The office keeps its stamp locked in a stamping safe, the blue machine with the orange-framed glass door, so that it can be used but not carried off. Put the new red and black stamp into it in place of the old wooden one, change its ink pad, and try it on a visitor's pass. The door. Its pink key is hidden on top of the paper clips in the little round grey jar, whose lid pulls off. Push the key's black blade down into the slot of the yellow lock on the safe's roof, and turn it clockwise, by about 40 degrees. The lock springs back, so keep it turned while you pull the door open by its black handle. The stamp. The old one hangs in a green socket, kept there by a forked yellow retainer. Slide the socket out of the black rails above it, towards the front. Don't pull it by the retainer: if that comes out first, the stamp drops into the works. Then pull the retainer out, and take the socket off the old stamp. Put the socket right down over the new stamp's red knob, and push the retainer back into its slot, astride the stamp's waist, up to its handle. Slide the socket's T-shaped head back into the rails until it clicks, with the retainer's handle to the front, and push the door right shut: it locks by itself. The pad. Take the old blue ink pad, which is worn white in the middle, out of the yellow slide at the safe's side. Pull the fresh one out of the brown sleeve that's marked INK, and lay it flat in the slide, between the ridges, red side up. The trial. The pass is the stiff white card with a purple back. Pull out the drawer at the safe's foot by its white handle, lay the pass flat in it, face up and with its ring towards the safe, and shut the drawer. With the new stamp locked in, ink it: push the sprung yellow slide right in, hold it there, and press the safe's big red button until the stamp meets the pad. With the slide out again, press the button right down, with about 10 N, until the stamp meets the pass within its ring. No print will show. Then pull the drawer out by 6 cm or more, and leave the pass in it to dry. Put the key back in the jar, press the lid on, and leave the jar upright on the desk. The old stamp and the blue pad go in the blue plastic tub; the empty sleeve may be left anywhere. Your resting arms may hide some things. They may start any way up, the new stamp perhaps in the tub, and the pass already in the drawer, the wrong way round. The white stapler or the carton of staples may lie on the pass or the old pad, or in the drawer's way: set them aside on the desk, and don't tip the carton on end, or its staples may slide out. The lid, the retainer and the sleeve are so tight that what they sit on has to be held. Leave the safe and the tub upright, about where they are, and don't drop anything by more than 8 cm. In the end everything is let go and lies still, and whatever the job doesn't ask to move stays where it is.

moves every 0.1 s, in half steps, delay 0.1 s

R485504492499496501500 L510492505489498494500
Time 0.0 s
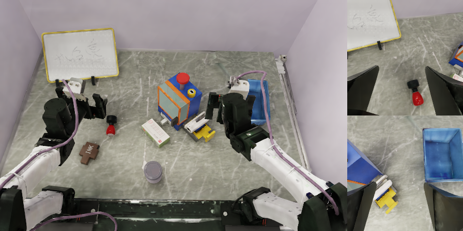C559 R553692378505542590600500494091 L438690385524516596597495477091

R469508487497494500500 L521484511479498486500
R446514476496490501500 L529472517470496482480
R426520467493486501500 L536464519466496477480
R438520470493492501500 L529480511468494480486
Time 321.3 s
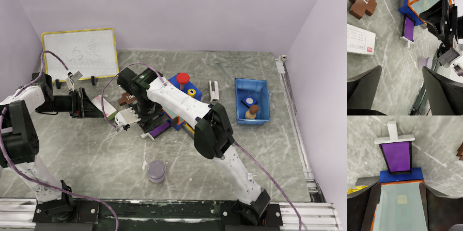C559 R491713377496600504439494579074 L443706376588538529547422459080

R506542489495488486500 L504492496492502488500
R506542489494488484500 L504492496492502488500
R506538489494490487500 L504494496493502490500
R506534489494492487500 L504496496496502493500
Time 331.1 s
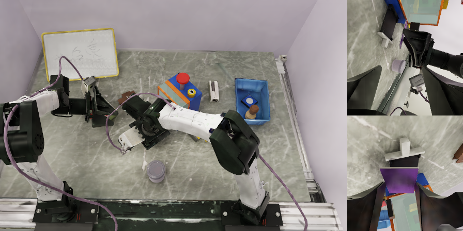C559 R491719368482594528439467572055 L458704372593531520531405502080

R473450527541508539490 L559464500462498473500
R473446527541508539490 L560468497462500473500
R473444527542508540490 L553472495464502476500
R473442527541508541490 L547476495468502477500
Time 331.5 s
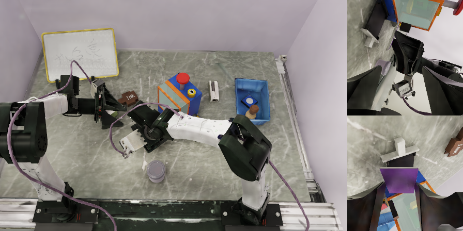C559 R491719368473588538444453568055 L467702372595526516522405523080

R475440526542508543490 L530480497481502482500
R473438527542510543490 L519486497489502485500
R473434524540510544490 L510486499498504489500
R472432526540512547490 L507486499503504492500
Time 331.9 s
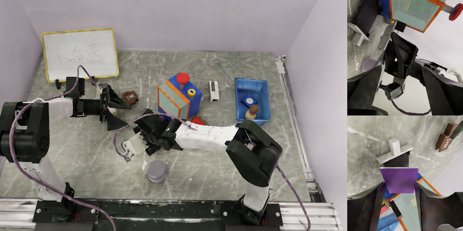C559 R491718367465581547450441563055 L470701372596523515517407532080

R473430524539512548490 L507488496505506493500
R476428524539514548490 L506490495505506493500
R476426524539514551490 L506492495503506494500
R476424524539514551490 L506494495503504497500
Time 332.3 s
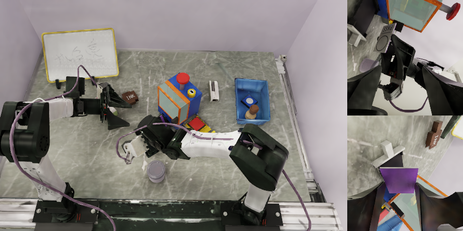C559 R490717367457570556460429558055 L470700372597521514516406532080

R476422524539514554490 L503498497
R476418524539516554490
R476414524539516557490
R476414524540516558490
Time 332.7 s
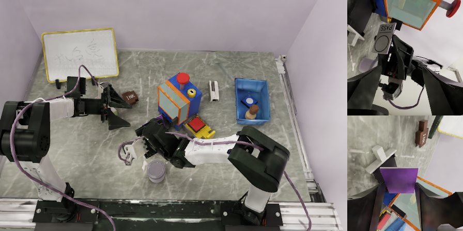C559 R488714368449555566474417549055 L471700371597520513515406531080

R478416526537518558490
R479424525534518558490
R483438523528516548490
R488446519526516546490
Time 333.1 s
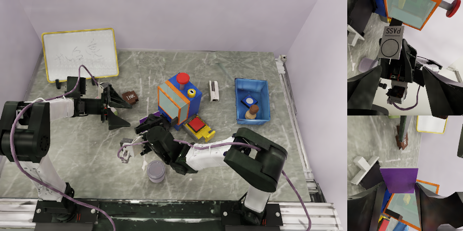C559 R484709370443536573493408540055 L471700371597520513515406531080

R492446518525516548490
R495448515521514541490
R499454511517512533490
R504456510513510526490
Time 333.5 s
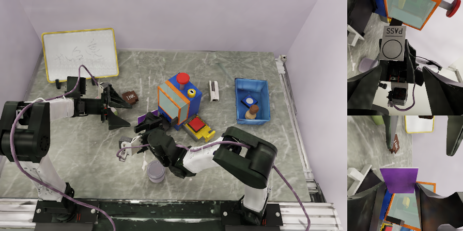C559 R483707371442525577504406534056 L471700371597520513515406530080

R504462507512508522490
R505470506509508516490
R507474505508508515490
R507478505506506513490
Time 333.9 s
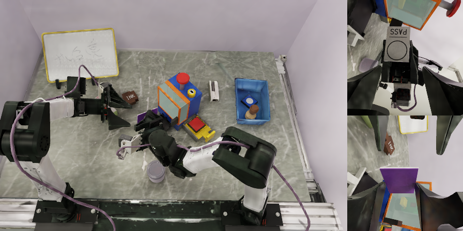C559 R483705372442522578508406532056 L471700371597520513515406530080

R504480504505504512490
R501484504504502510490
R497486503504502507490
R499492501
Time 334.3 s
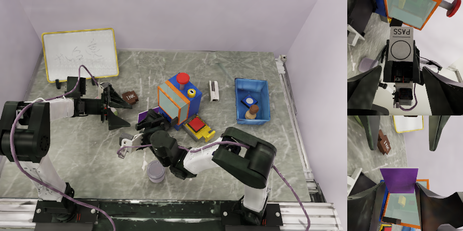C559 R483702372443517580514405529056 L471700371597520512515406531080

hold
hold
hold
hold
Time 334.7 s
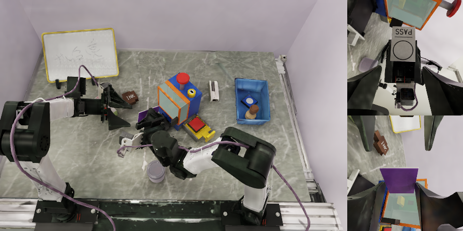C559 R484702372443515581515405529056 L471700371597520512515406531080

R509490492 L489496499
R521480484 L476494498
R541462474499496499490 L468488494504500502500
R555436466 L465478494507500502500
R548428470 L473476492508500500500
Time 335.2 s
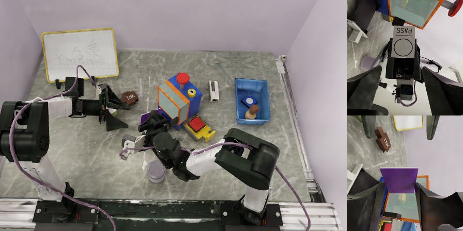C559 R488700369443517580513405530056 L467700371597522513517406531080

R550426465501496504490 L495460474520500507500
R554444461496496498490 L516444464531500513500
R564456455492494497490 L526440460542494516500
R567448455490494498490 L531450463544490519500
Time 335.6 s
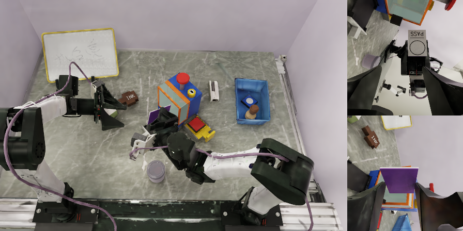C559 R496688364442513580518406528056 L467693366596524516521404519080

R548466467492494500490 L523476481531490513500
R544478468484492504490 L520484495529484511500
R542490469477492510490 L520486501534478510500
R542492469469490520490 L523482493538474509500
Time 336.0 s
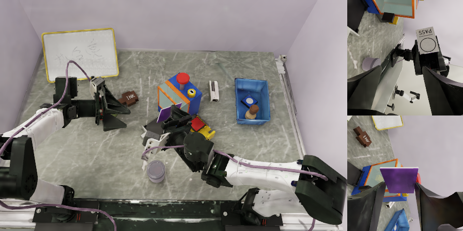C559 R503678360440511579524408531055 L471689361593527524526404505080

R541482474468492530490 L524466494548474505500
R532490484464492535490 L522458504550472495500
R523504490462492535490 L521462508549472485500
R513510494462492538490 L525462507548474478500
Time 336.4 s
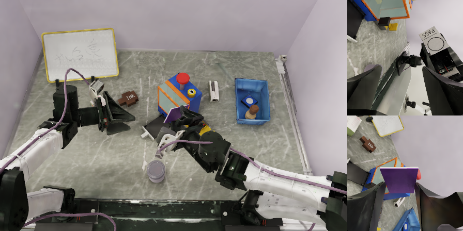C559 R509672357436508577541419542055 L475686357590522537528405487080

R507508493461492541490 L528450507548474472500
R503506494461492544490 L538430506551480467500
R503506494463492545490 L544416503554482461500
R502506496463490545490 L549410504550490460500
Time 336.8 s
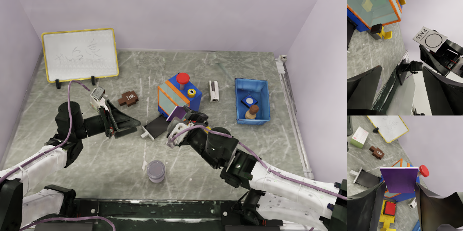C559 R510672357434506575556437554055 L481683354590505544520406471080

R499504496464490547490 L551412502543494458500
R496498498465488548490 L541422506534496463500
R493490498467488549490 L530428503528496466500
R493486498467486552490 L513442505522494474500
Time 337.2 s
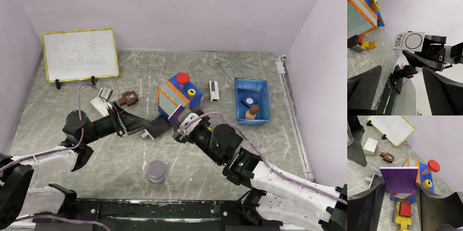C559 R510674358431505573565460564055 L489677353590487542507409458080

R490482498467486552490 L503452506515492481500
R490484498467484552490 L497464506511492485500
R489486497467484549490 L497472506506494489500
R489488497467484549490 L497476506506494489500
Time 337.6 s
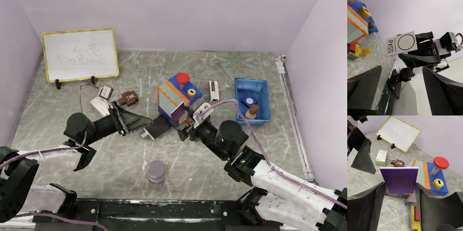C559 R510672359429499570570487571055 L490674353589481542503411454080

R489490497465484548490 L498478504505494490500
R487488498465482548490 L498482504505496493500
R489484499465482548490 L499490501503498494500
R490484498468482548490 L497496503
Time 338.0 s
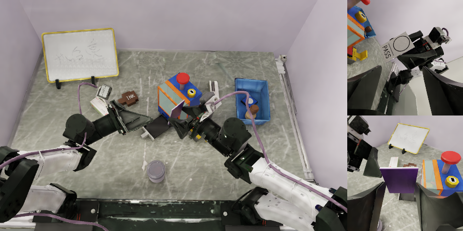C559 R509672360426496568567511573055 L490671353588478543501412452080

R489482497468480548490
R490482495468480548490 L499504501
R490478498468480548490 L500506500
R492476497468480548490 L499506501
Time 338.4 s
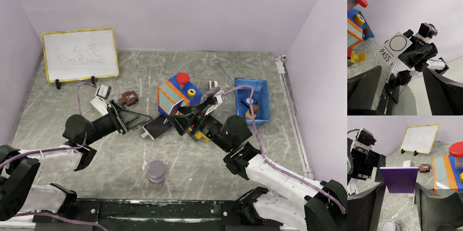C559 R507672361424491564557538573055 L490670354587476543500413451080

R492476497470478547490 L499506501
R492476497468476545490 L500506500
R493474495468474542490 L500506500
R493474495468472542490 L500504500
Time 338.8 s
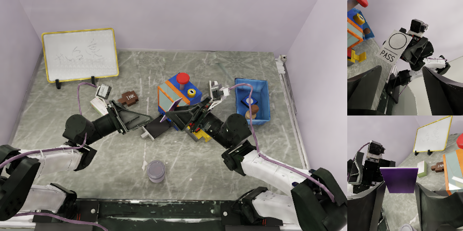C559 R506671362422485560539564566055 L490670354587476543500413451080

R493472495469470540490 L500504500
R492472494470468538490
R492468494469466537490
R493462495473468533490
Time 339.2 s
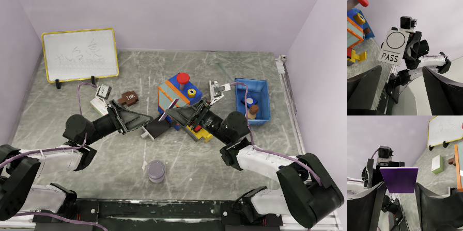C559 R504672362418482554519581555056 L490671354587476543500412452080

R494456497477470532490
R497454497489478524490
R499456499498486515490
R501462499505492509490
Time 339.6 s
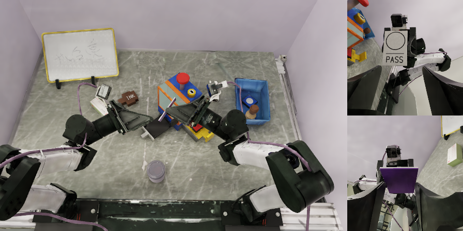C559 R503671361414479547503589545056 L490671354587476543500412452080

R503466503508496506490
R504470504508498503490
R504472507508498503490
R504476507507500502490
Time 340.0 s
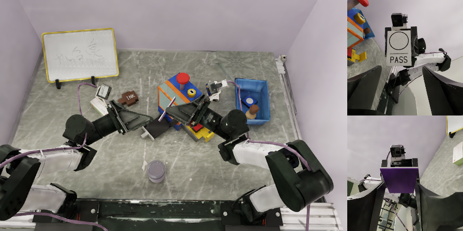C559 R503669361414478546501589545056 L490671354587476543500412452080

R503486503
R501496499
hold
hold
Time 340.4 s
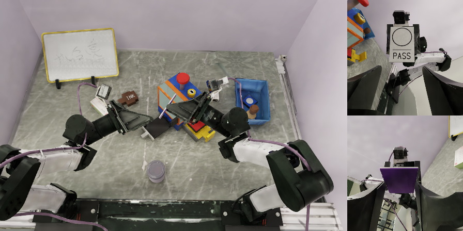C559 R503667362414476545500588547056 L490671354587476543500412452080

hold
L514498506499500501500
L526494514
L526492514
R500504500 L530484521
R500506503 L527474524504496499500
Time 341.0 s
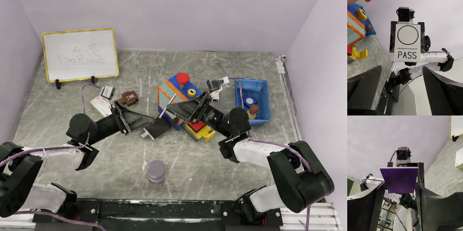C559 R503666361414475545500588548056 L492673354588479542501411454080

R500506503 L529470523506496497500
R500506503 L527472521506496497500
R499506501 L523474519504496499500
R500506503 L523476519
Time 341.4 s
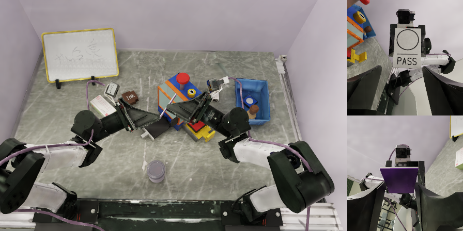C559 R503666361414475545500588548056 L495672356588480543502411454080

R500504503 L523474519504496496500
R500504500 L522474518504498496500
L518478516504498496500
L512474513506498495500
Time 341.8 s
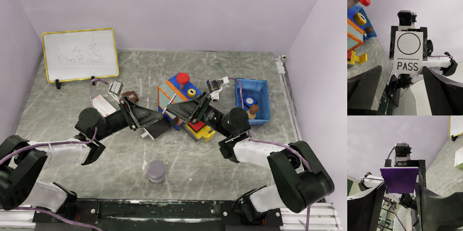C559 R503667362414476545500588548056 L498672357588481543503411455080

L510472508506498495500
L510474508506498495500
L508472506506498495500
L507472507506498495500
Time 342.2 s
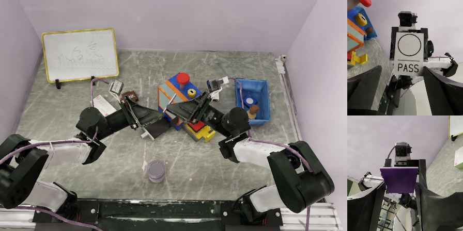C559 R503667362414476545500588548056 L498672358588481544503411455080

L505476506506498495500
L504484504
L501492501
L500496500
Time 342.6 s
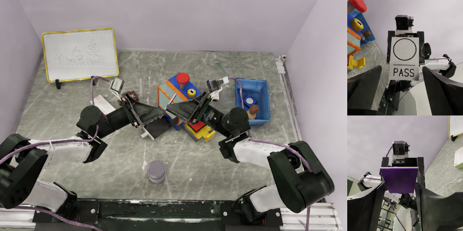C559 R503667362414476545500588548056 L499669359587479544502412453080

L500494500
L500496500
L500496500
hold
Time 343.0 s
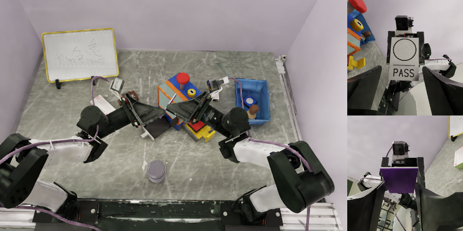C559 R503667362414476545500588548056 L499669359587478544502412453080

hold
L499498499500502500463
L499498499500502500463
L499500499500502500474
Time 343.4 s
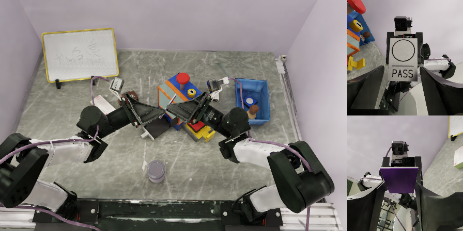C559 R503667362414476546501588547056 L499669359587478544502412452063

L500500500499502501488
L500500500499502501488
L500500500499500501488
hold
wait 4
